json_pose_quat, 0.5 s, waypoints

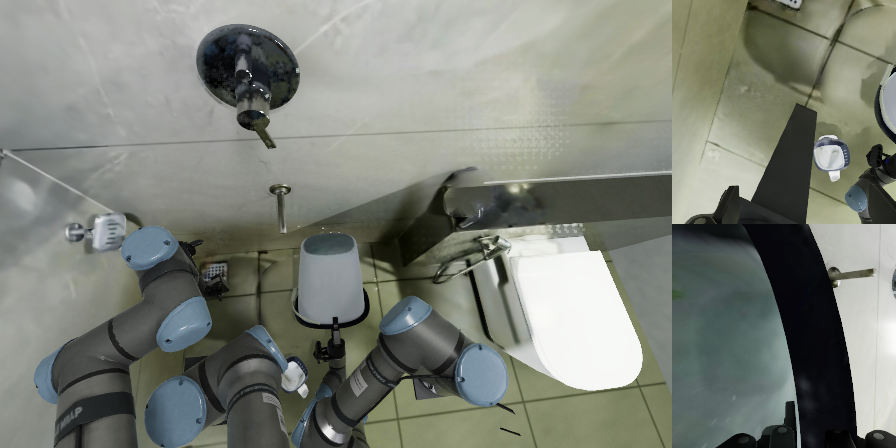R 151 -46 235, 82 0 58, -58 -1 82, 15. L 199 312 708, -22 8 -97, 38 -91 -17, 87. Camera 121 26 1457, 34 -9 -94, -9 -99 6
{"right": {"position": [0.151, -0.046, 0.235], "rotation": [0.626, 0.327, 0.324, 0.629], "gripper": 0.015}, "left": {"position": [0.199, 0.312, 0.708], "rotation": [0.064, -0.972, -0.202, 0.102], "gripper": 0.087}}

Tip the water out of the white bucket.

{"right": {"rotation": [0.627, 0.326, 0.324, 0.629], "gripper": 0.000}, "left": {"position": [0.190, 0.271, 0.708], "rotation": [0.067, -0.967, -0.225, 0.096]}}
